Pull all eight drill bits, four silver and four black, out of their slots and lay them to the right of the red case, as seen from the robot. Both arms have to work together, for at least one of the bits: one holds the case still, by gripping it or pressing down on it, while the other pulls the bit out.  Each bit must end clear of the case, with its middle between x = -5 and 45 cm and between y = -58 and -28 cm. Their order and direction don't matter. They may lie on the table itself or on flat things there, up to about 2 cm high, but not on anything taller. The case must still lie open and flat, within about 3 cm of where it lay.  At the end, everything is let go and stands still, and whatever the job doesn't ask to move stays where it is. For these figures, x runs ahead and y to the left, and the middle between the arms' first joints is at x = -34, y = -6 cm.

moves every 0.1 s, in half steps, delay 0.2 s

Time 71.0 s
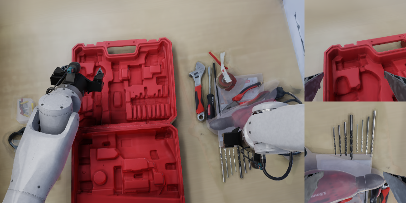C569 R561748321499599516400500496081e592617288 L452757380511559580599500486082e430705253

hold
hold
hold
hold
hold
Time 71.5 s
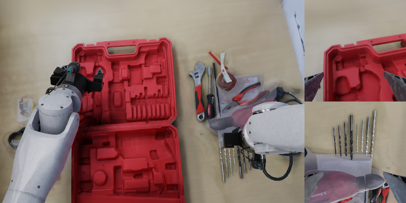C569 R561748321499599516400500496081e592617288 L452757380511559580599500486082e430705253

hold
hold
hold
hold
hold
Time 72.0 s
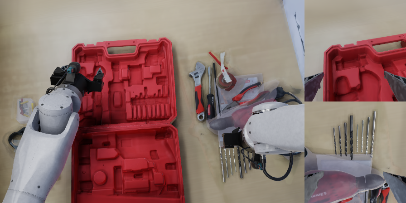C569 R562748321499599516400500496081e592617288 L452757380511559580599500486082e430705253

done
